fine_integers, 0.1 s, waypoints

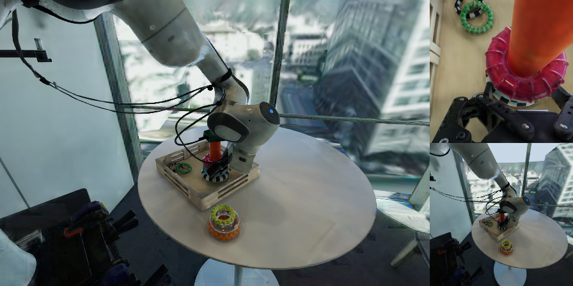R 611 36 33, -1 56 -83, 100 0 -1, 87. Camera 207 -444 489, 55 69 -47, 78 -62 0
61124,3591,3334,-18809,-18832,-5612,8731

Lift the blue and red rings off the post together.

61048,4483,3493,-18797,-18895,-5650,8776
